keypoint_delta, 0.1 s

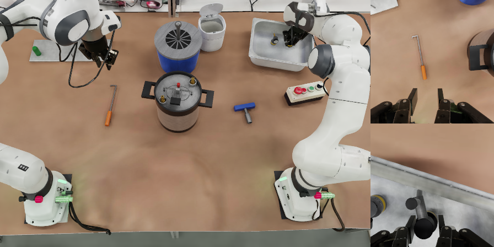R 582 1223 1050, 0 100 0, 99 0 16, 38. L -281 888 650, 0 100 0, 97 0 -25, 35. Camera 1250, 2 91 42, 100 -2 0

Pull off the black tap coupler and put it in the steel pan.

R499501500488500498511500503 L500500500496500501504500499
